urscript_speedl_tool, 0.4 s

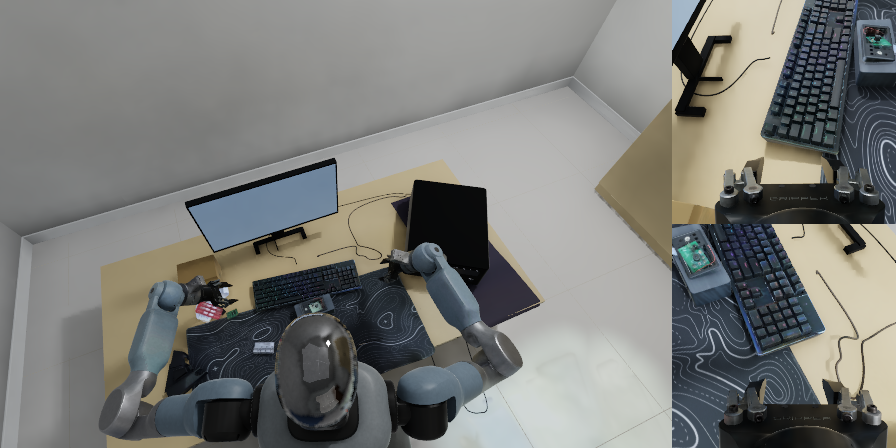R 141 1352 657, -44 86 26, 18 -20 96, 62. L -427 1356 574, 47 80 36, 47 12 -88, 63. Camera 1486, -2 84 55, 100 2 0

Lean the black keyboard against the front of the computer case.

speedl(in_tool([0.107, 0.103, 0.197, 0.42, -0.30, -0.77]), a=5) # right
rq_move(103) # right
speedl(in_tool([0.023, -0.069, 0.143, -0.38, -0.21, 0.55]), a=5) # left
rq_move(103) # left
